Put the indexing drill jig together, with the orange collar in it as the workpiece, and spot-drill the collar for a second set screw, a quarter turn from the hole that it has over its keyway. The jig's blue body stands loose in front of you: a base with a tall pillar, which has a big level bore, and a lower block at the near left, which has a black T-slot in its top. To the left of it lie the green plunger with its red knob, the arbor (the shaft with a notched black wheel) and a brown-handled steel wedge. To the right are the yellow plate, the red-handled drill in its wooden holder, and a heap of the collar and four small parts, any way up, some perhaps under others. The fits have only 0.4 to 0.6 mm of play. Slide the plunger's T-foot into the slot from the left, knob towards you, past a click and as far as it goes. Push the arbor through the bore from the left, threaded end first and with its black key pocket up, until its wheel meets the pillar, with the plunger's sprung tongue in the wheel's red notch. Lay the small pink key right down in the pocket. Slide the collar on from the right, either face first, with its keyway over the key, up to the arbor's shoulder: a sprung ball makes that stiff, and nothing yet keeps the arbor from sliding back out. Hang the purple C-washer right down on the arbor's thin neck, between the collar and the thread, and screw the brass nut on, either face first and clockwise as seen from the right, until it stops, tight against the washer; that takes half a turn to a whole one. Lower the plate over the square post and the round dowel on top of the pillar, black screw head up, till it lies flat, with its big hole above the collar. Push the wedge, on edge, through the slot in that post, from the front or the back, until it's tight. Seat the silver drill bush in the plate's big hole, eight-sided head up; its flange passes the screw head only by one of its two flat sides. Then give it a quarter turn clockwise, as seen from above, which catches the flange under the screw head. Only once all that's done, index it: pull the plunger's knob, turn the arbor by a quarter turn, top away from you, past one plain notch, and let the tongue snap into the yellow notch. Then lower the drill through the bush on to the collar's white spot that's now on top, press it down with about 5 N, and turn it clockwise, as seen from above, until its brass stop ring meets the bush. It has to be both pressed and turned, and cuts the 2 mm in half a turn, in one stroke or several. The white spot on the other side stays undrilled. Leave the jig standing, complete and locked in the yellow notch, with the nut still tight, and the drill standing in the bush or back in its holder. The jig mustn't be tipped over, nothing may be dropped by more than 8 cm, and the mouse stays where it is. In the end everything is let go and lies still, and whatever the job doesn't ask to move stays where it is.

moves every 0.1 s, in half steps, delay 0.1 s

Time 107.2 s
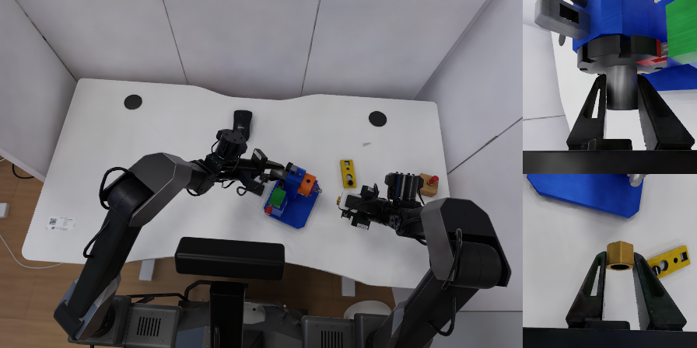C568 R552719320447573543531469590024 L513716339586549514470572437026

R484492503505514532490
R484492503505514532490
R484494501505512532490
R486494501504512530490
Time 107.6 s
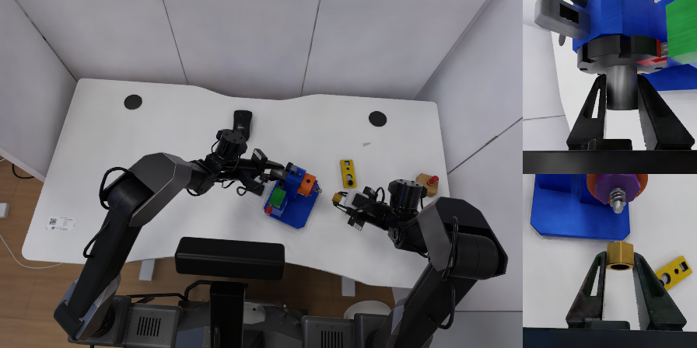C568 R548716321436556552547475585024 L513716339586549514470572437026

R484496501505510523490
R484498500504506520490
R487500499503502512490
R488502501
